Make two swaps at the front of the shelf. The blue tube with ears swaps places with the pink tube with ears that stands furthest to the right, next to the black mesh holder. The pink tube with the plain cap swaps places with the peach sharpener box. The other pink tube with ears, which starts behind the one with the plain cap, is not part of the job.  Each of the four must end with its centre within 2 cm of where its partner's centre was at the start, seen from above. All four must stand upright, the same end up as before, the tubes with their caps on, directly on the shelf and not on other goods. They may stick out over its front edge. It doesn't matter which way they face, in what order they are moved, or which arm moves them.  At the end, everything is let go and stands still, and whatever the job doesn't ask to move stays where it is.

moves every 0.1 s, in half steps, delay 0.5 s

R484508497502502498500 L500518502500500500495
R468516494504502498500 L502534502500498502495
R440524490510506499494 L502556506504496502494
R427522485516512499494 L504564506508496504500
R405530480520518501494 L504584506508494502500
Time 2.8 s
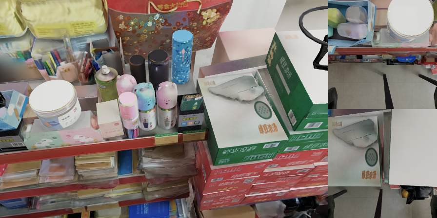C552 R588585348493585552599500513098 L412591322494589545599501512098

R397538480522526503500 L505602508506492502500
R389550483522532503500 L505608508504492502494
R388554489522536501500 L505604508504492500494
R390552493526540502495 L501580508506492500495
R390550497528540500495 L501562508506494500500
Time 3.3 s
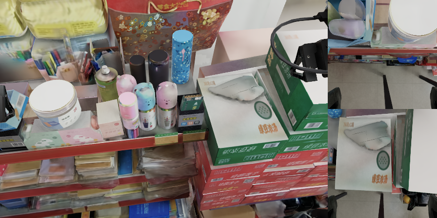C552 R572591347491581557598498519092 L412605325493589546599501514090

R388540499532540504500 L501540508506496502500
R382526503538538508500 L503528508506498502500
R378526502540536508500 L504512506
R373522504539534510500 L502500504
R370518504541532511495 L502492504
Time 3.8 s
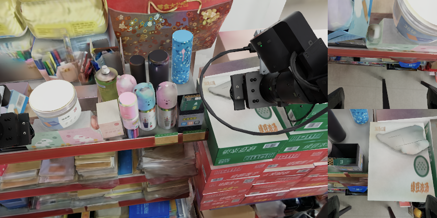C552 R541604342493574566599497514086 L412629327491588547598501518083

R368516504541528511495 L502492506
R366520502541526511500 L502492506
R364520502541524511500 L502492504
R372518504539520512500 L502492502
R378514502539518514500 L500494502
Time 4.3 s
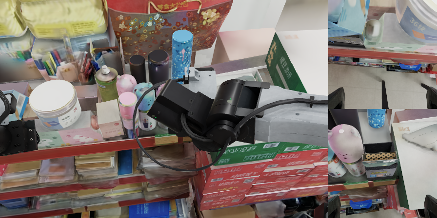C552 R512617339505563578600493500084 L412633327490588547598501519083

R401510508533516514500 L500494502
R413508511531514514500
R441500518525510514500
R458496523521506513500
R479488517515504509500
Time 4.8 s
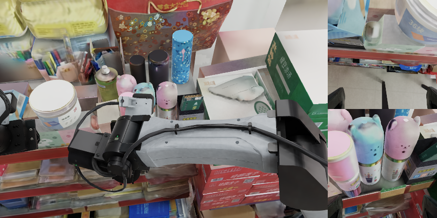C552 R485628337515548586599490488082 L413632328489587548598501519083

R491484513514502505500
R495488510512502505500
R498492508510502501500
R500492508508502500500
R498492508508502502500
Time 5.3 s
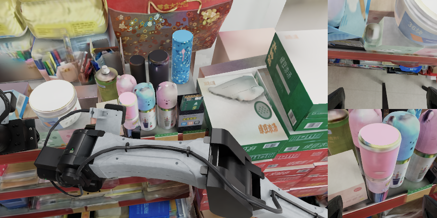C552 R473632339518541590598496482082 L412632328489587549598501519083

R498494506506500500500
R498496504
hold
hold
hold
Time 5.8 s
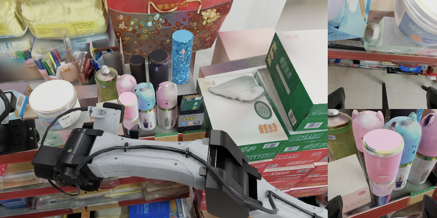C552 R472631340518539590598498481082 L412632328489587549598501519083

hold
hold
R505502512
R512500525
R523498542498500494500
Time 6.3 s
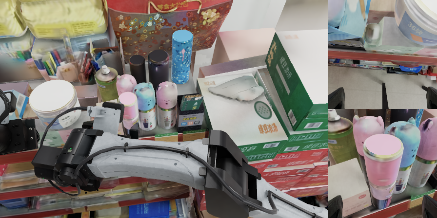C552 R472630340518537591598498481082 L412632328489587549598501519083

R531478556
R528458558
R525450552
R519454541
R514462533
R513466523
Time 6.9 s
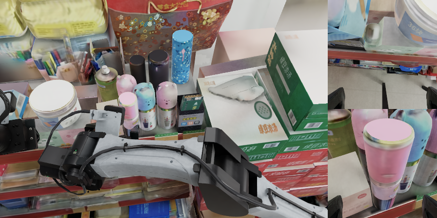C552 R472638345519536591598498481082 L412632328489587549598501519083

R513466517
R511466509
R510462505
R508460502498498506500
R508460500498500508500
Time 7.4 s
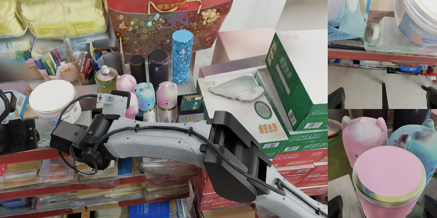C552 R474636355519535592598497480082 L412632328489587549598501519083

R508460500498500508500
R508460500498500508500
R506464500500500508500
R506476500
R504496500
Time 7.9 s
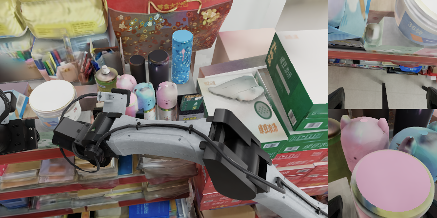C552 R474637356520535592598494481082 L412632328489587549598501519083

R502510500
R500512500
R500508500
R500506500
R500506500
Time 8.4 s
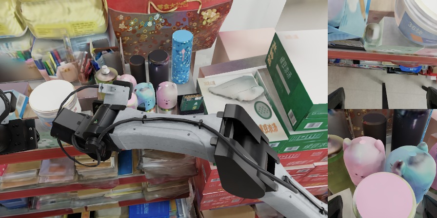C552 R475630356518536592598499481082 L412632328489587549598501519083

R500506500
R498506500
R498506500
R498504500
R498504500
R498504500
R498504500
R498504500
R498504500
R498504500
R498504500
R498504500500500500460
R498504500500500500460
R498502500500500500481
R498502500500500500492
R498502500500500500492
R500502500500500500492
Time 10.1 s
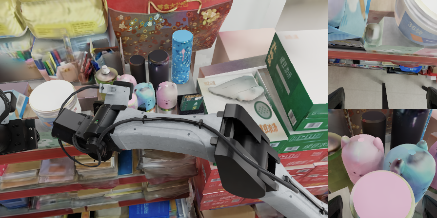C552 R476631356518537591598498481060 L412632328489587549598501519083

R499488492500498502490
R497474484
R508472470
R514470463502496502490
R524464441504492506490 L513494509
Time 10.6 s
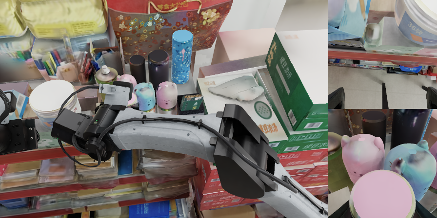C552 R475631356518536591598498481049 L412632328489587549598501519083

R537456424501488508490 L529490518502498500500
R557450421500472508490 L554486531504496500500
R574442430497460510490 L570482540506492500500
R608434445498446498490 L591484552506488500500
R623436456501434490490 L607488559504484500500
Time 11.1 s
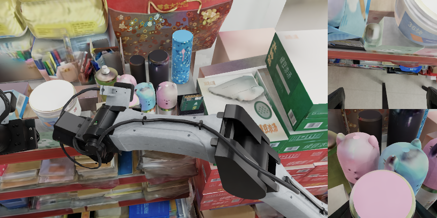C552 R478631353519536591598494481049 L413632328490587549598501519083

R619452461501432480490 L614492563502482500500
R604472464502432474490 L616494567502478500500
R580484471501440478490 L602494570504478500500
R562488470501444484490 L592494572504480500500
R538486474500454492490 L568510560502482502500
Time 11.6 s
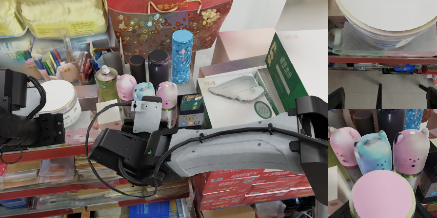C552 R494625340491535593599509506049 L433632334492587549599501513083

R525486478500462496490 L553524551502486504500
R509488483502474500490 L528530538502488504500
R503490486502482502490 L512524537504490502500
R499490490502488504490 L502510528504492502500
R502488492502492506490 L499502522
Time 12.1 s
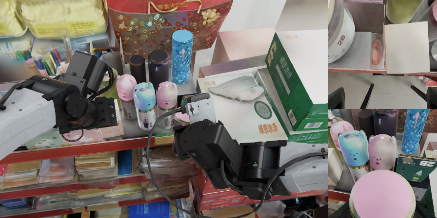C552 R514621336466538586593498537049 L457633346491587548599501517083

R504486494501494508490 L499496518
R506486494501496508490 L499494518
R504486496502498506490 L499494518
R500492498 L499496518
L499498512
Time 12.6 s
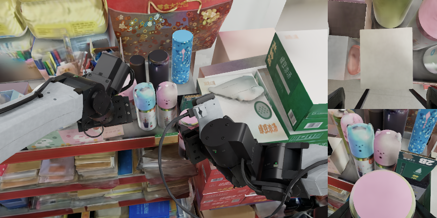C552 R515622335459539582589495546049 L461639349488587547598502520083

L498500508
L498498504
hold
hold
hold
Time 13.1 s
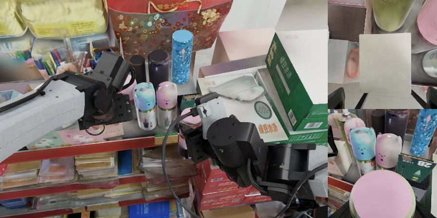C552 R515620334457537582588498548049 L461638351487587548598502521083

hold
L494520500496500500500
L488540499494500502500
L490552503494502502500
L486560501492502501500
L488552501492502501500
L494540506494504502500
L498532502496504500500
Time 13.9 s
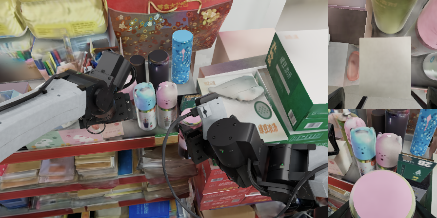C552 R515620334457538582588498548049 L462639353487586549598502522083

L496530498496504500500
L492526494494504502500
L491526487492504501500
L491524485492504501500
L493522486492504501500
